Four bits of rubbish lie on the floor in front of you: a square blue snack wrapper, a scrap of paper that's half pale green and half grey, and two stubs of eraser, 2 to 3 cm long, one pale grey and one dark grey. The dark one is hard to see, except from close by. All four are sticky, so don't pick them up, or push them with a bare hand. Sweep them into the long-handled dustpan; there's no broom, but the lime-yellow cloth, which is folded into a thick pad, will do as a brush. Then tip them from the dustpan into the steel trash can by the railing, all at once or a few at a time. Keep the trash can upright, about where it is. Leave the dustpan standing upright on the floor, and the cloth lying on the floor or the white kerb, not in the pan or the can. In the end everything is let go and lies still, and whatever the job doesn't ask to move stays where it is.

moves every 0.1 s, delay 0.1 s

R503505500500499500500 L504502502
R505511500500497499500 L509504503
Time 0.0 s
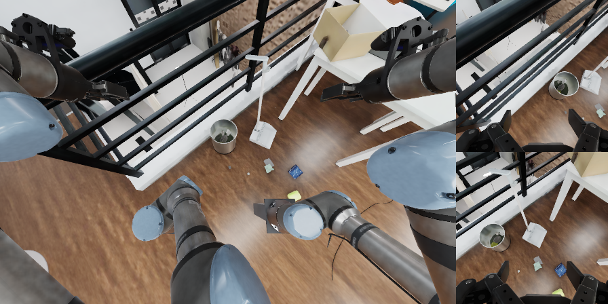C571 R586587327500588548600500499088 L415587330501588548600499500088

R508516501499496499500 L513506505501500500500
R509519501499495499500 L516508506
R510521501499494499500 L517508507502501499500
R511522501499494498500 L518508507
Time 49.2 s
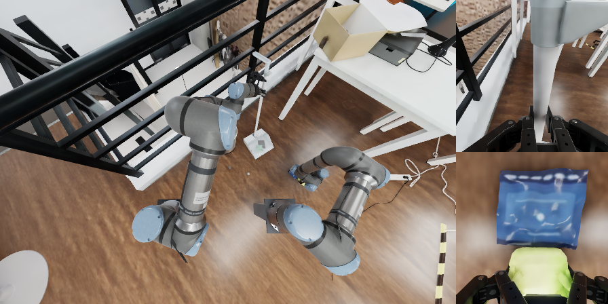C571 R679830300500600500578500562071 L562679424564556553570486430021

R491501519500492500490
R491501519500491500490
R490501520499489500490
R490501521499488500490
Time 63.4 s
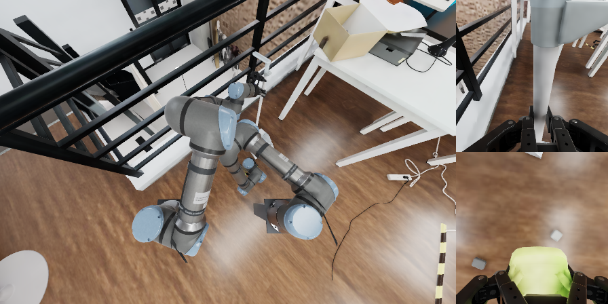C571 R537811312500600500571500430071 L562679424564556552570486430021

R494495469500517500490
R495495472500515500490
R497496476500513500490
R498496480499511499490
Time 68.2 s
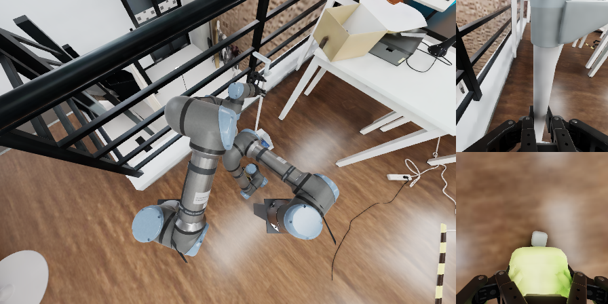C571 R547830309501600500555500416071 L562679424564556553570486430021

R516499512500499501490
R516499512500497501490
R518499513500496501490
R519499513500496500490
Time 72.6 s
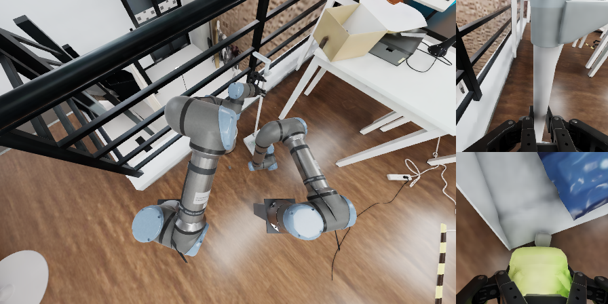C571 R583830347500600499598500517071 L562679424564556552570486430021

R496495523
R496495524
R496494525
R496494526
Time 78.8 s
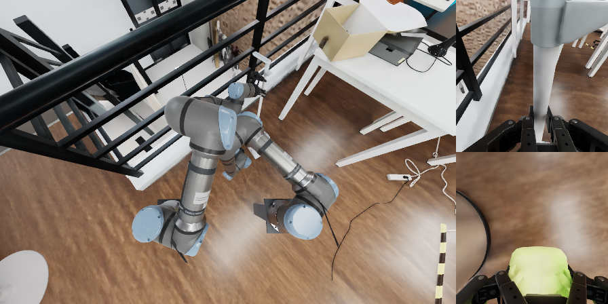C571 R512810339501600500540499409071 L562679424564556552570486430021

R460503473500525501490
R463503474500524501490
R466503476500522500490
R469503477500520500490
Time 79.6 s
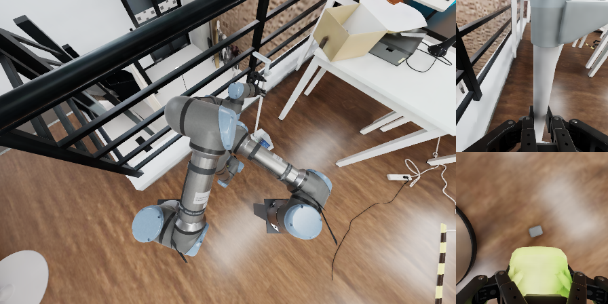C571 R495811327500600499504499400071 L562679424564556552570486430021

R489501491501507500490
R493501495501505500490
R496501497
R498501499
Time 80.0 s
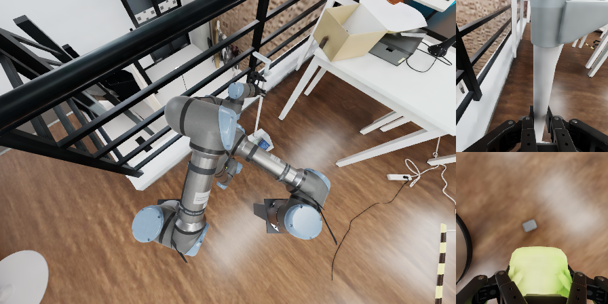C571 R493811325500600500498500400071 L562679424564556552570486430021

hold
hold
hold
hold
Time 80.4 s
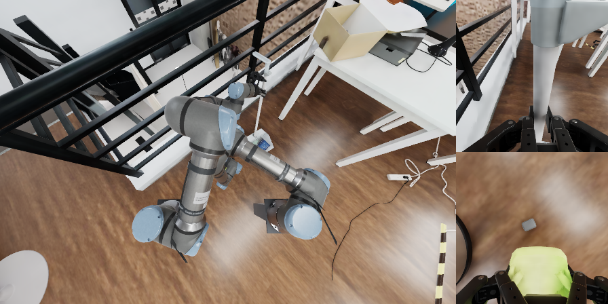C571 R493811325500600500497500400071 L562679424564556552570486430021

R498505503
R496510505
R494515508500501500490
R494518509
R494520511
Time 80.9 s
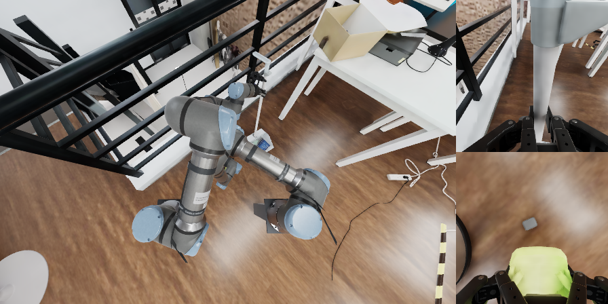C571 R492813326500600500497500400071 L562679424564556552570486430021

R494521511499502500490
R494521511
R495518510
R498519507500502500490
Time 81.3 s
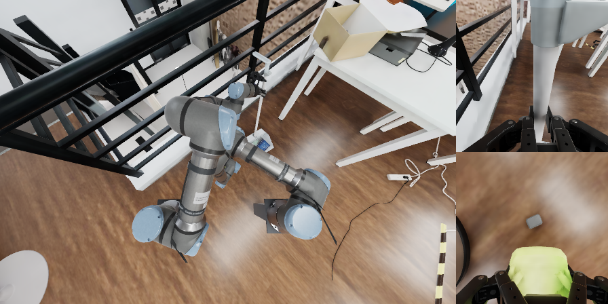C571 R490818328500600500496500400071 L562679424564556552570486430021

R501520505
R503521504500503500490
R505523503
R506523503
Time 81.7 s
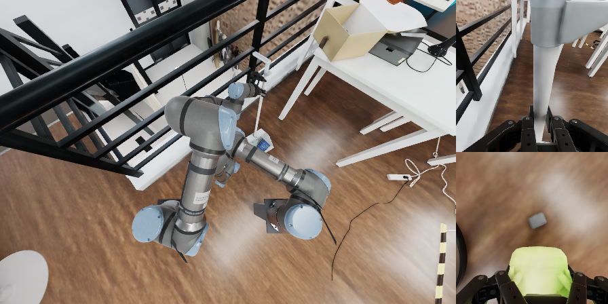C571 R490823329500600500494500400071 L562679424564556552570486430021

R506524502500503500490
R506521502
R510515501
R515510500
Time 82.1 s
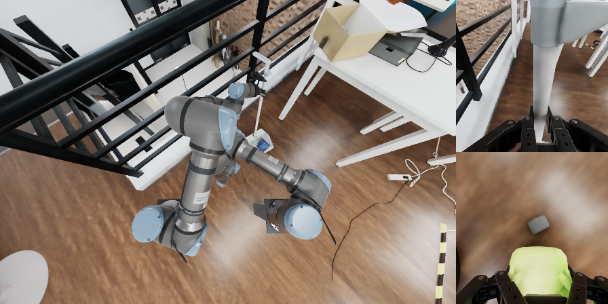C571 R491828330500600500492500400071 L562679424564556552570486430021

R519505500
R522503499
R525501498
R526500498
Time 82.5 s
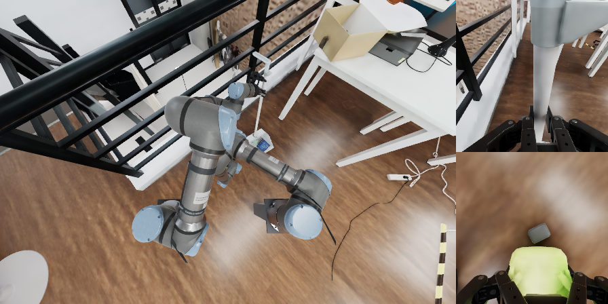C571 R495830330500600500491500400071 L562679424564556552570486430021

R526500498
R526500498
R521500499
R521500499
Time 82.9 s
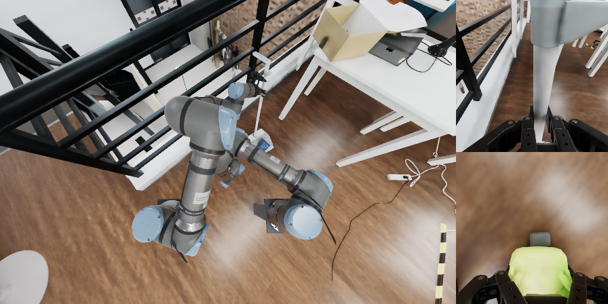C571 R501830329500600500491500400071 L562679424564556552570486430021

R521500499
R523500499
R524500498
R525500498
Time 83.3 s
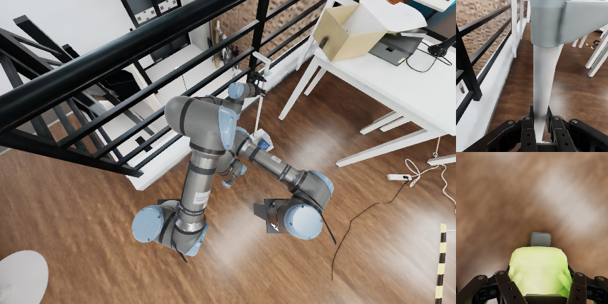C571 R506830329500600500491500400071 L562679424564556552570486430021

R526500498
R526500498
R526500498
R521499498
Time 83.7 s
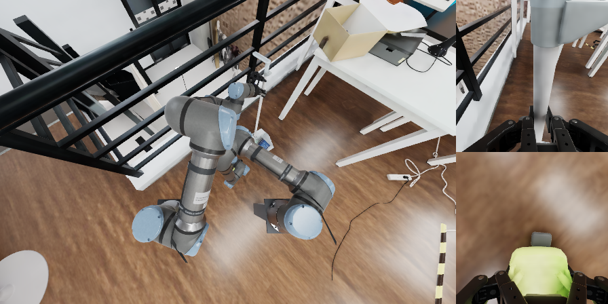C571 R512830328500600500491500400071 L562679424564556552570486430021

R521499498
R521499498
R523500498
R524500498
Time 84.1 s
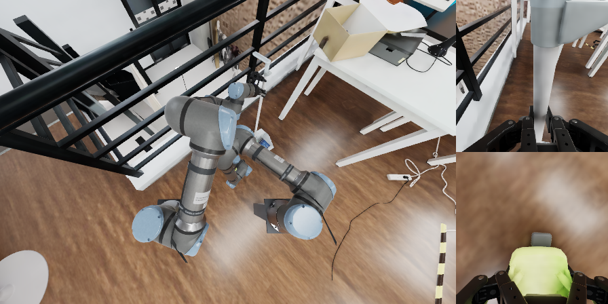C571 R517830328500600500491500400071 L562679424564556552570486430021

R525500498
R526500498
R526500498
R526500498
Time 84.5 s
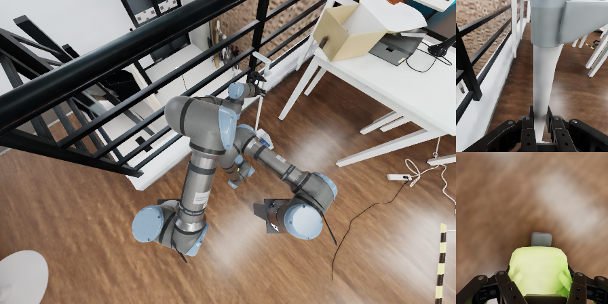C571 R523830327500600500491500400071 L562679424564556552570486430021

R521500498
R520500498
R518499498
R518499499
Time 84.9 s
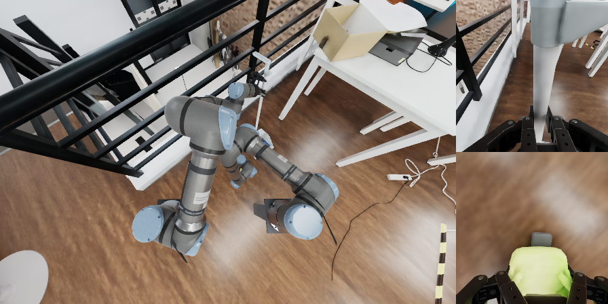C571 R527830327500600500491500400071 L562679424564556552570486430021

R517499499
R517500499
R515500499
R514500499
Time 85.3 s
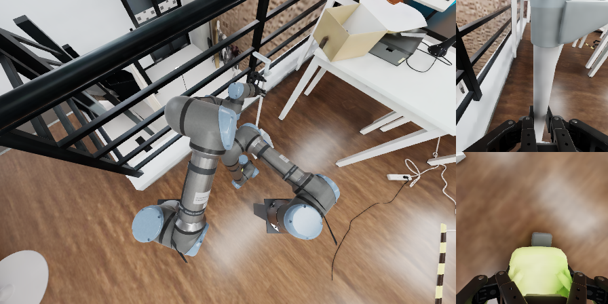C571 R531830327500600500491500400071 L562679424564556552570486430021

R513500499
R512500499
R511500499
R510500499
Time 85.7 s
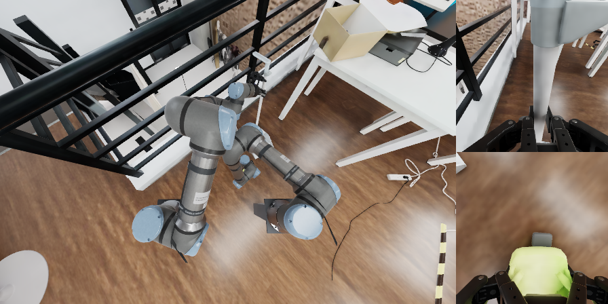C571 R535830326500600500491500400071 L562679424564556552570486430021

R509500499
R508500499
R507500499
R507499499
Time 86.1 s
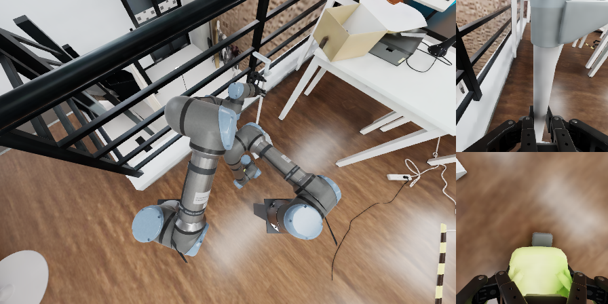C571 R536830326500600500491500400071 L562679424564556552570486430021

R506499499
R506499499
R505500499
R505500499
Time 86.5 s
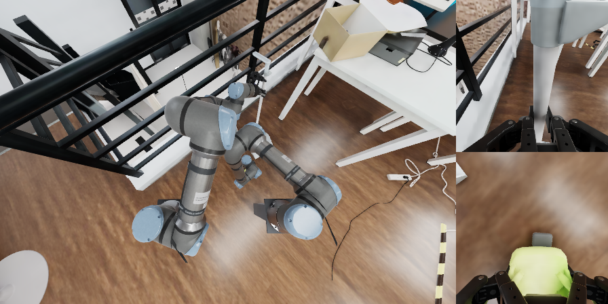C571 R538830326500600500491500400071 L562679424564556552570486430021

R505500499
R505500499
R505500499
R505500499
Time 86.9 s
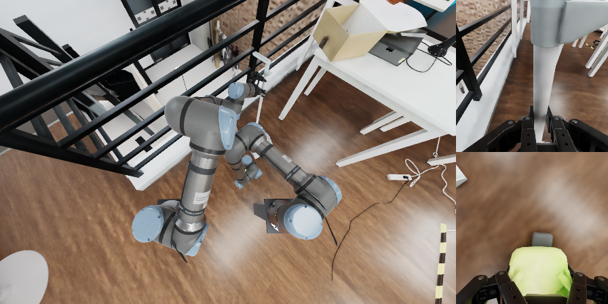C571 R539830326500600500491500400071 L562679424564556552570486430021

R505500499
R505500499
R505500500
R504500500
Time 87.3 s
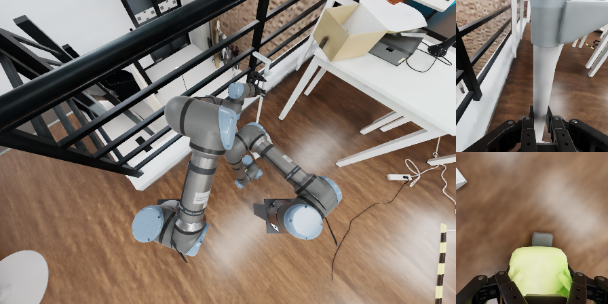C571 R540830326500600500491500400071 L562679424564556552570486430021

R503500500
hold
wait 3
R506499499500499500490
R511499498500498500490
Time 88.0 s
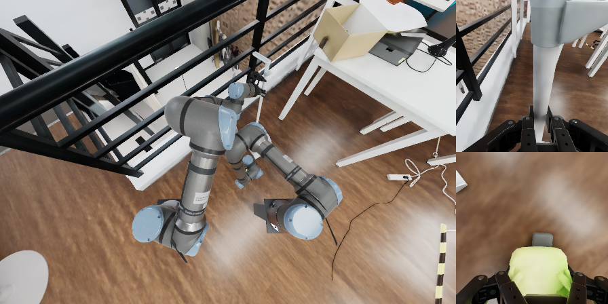C571 R541830326500600500491500400071 L562679424564556552570486430021

R517499497500497500490
R520500497500496500490
R523500497500496500490
R523500497500496500490
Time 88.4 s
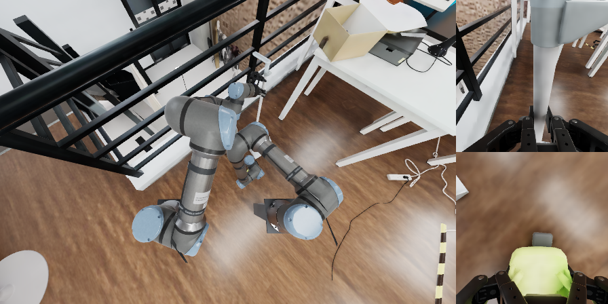C571 R544830325500600500493500400071 L562679424564556552570486430021

R523500495500490500490
R523500493500484500490
R519500493500483500490
R519500492500479500490
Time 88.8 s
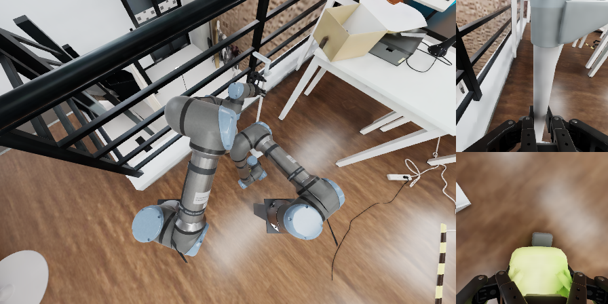C571 R550830324500600500501500400071 L562679424564556552570486430021

R519500493500477500490
R517500494500479500490
R518500495500477500490
R519500495500476500490
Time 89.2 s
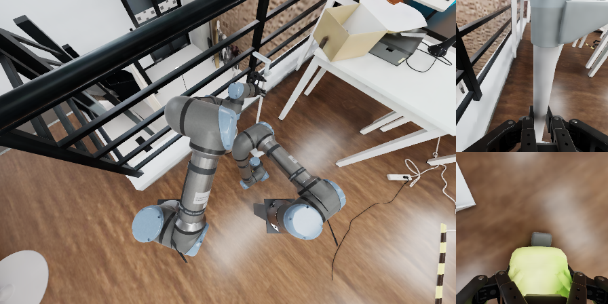C571 R555830322500600500521500402071 L562679424564556552570486430021

R517500496500479500490
R519500497500477500490
R520500498500476500490
R518500499500478500490
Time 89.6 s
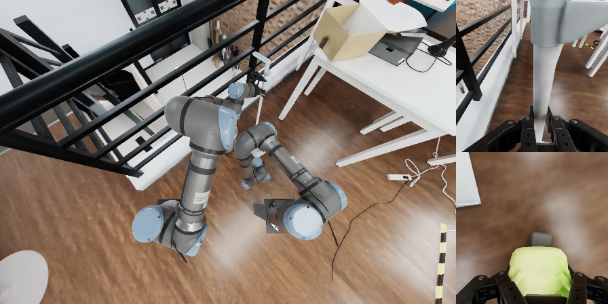C571 R559830321500600500539500408071 L562679424564556552570486430021

R519500500500477500490
R520500501500476500490
R517500502500479500490
R519500503500477500490
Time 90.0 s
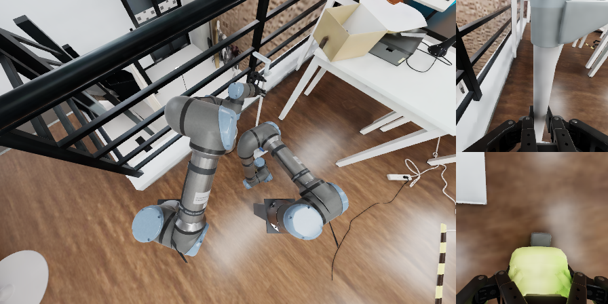C571 R563830321500600500554500416071 L562679424564556552570486430021

R520500504500476500490
R517500504500478500490
R518500507500477500490
R518500509501476500490
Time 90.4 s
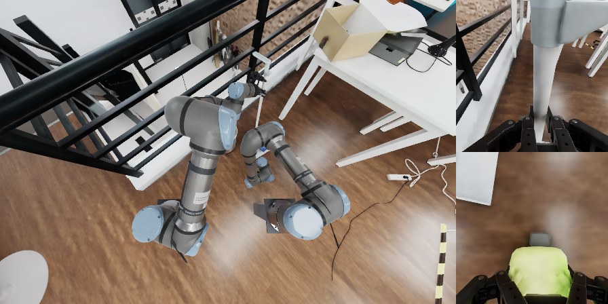C571 R569830321500600499570499429071 L562679424564556552570486430021

R515500510501479500490
R516499512501477500490
R516499513501476500490
R514499512500478500490
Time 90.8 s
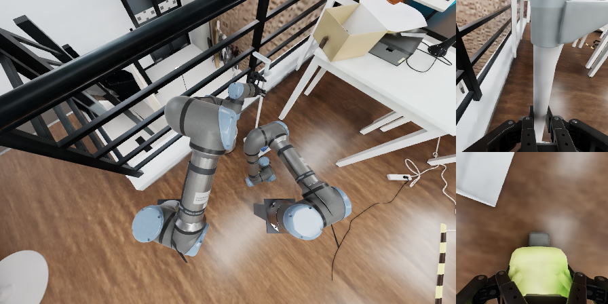C571 R572830323500600500581500442071 L562679424564556552570486430021

R515499514500477500490
R515499516500476500490
R513499515500479500490
R513499516501477500490
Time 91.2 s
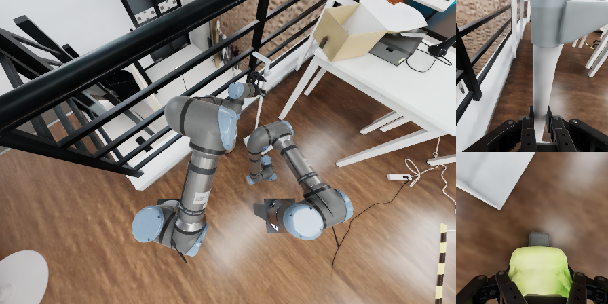C571 R577830325500600499592499461071 L562679424564556552570486430021

R514499518501476500490
R512499516501478500490
R512499519501477500490
R512499520500476500490
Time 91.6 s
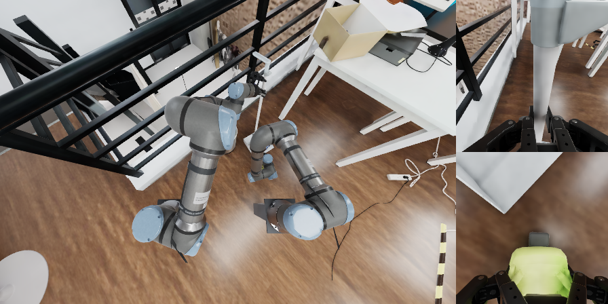C571 R580830328500600500598500479071 L562679424564556552570486430021

R510499518500479500490
R509499520500477500490
R509499521500476500490
R507499520501478500490
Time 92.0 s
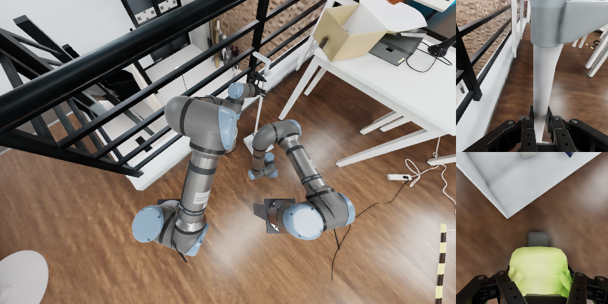C571 R582830332500600499600500495071 L562679424564556552570486430021

R505499522501482500490
R503499524501485500490
R501498526501487500490
R500498527500489500490
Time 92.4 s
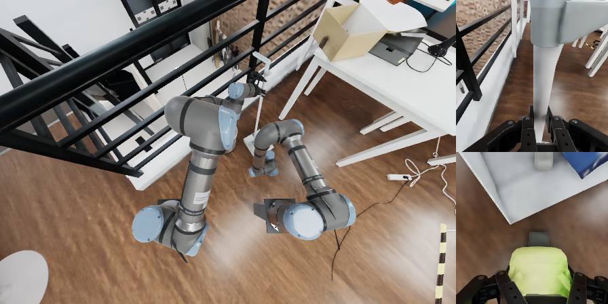C571 R584830336500600500599500511071 L562679424564556552570486430021

R499498524500491500490
R498498524500494500490
R497497524500496500490
R495496525
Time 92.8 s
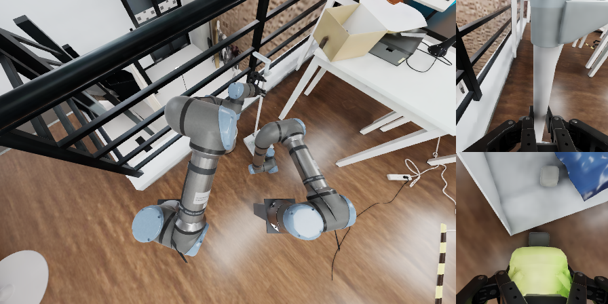C571 R584830341500600499598500519071 L562679424564556552570486430021

R495495527
R494494528
R495494524
R494494524
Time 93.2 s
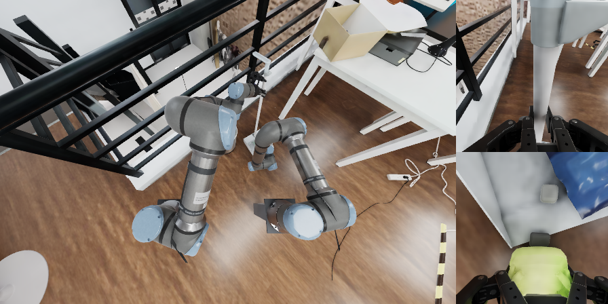C571 R583830347500600499598500521071 L562679424564556552570486430021

R494494524
R494494526
R494494527
R493494528
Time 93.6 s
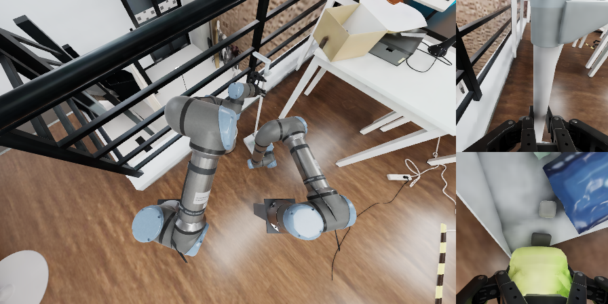C571 R582829351500600499598500521071 L562679424564556552570486430021

R494494524
R494495524
R494496525
R493497526
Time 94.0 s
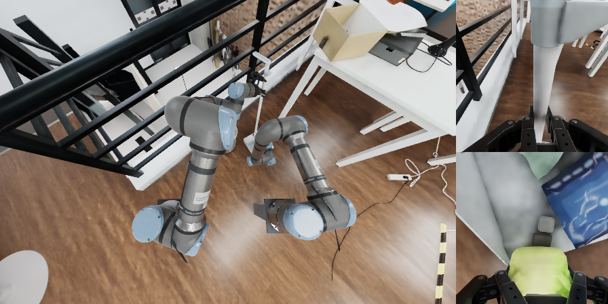C571 R581828356500600499598500521071 L562679424564556552570486430021

R493497526
R496477511
R499456497
R504447478
